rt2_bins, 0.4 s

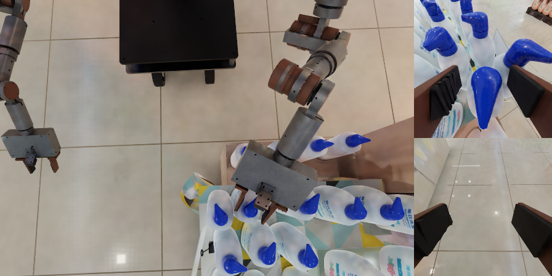R 659 -473 -94, 72 -1 -69, -1 -100 0, 72. L 815 177 234, 67 -37 -64, -48 -87 0, 55. Base. Camera 770 81 861, -19 1 -98, 6 100 0

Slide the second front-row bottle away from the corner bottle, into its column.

0 128 128 128 128 128 128 0 129 127 124 128 128 128 162 128 128 128
